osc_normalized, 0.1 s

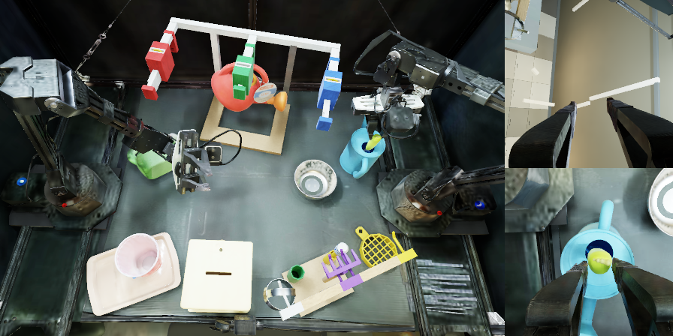R 119 -323 181, -30 -8 -95, 0 100 -8, 20. L -49 90 247, -63 -64 43, 63 -10 77, 27. Camera -317 -1 840, 45 -1 -89, 2 -100 2

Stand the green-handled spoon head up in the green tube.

[-0.001, 0.001, 0.018, 0.000, 0.000, 0.000, 1.00, 0.000, 0.000, 0.000, 0.000, 0.000, 0.000, 0.11]
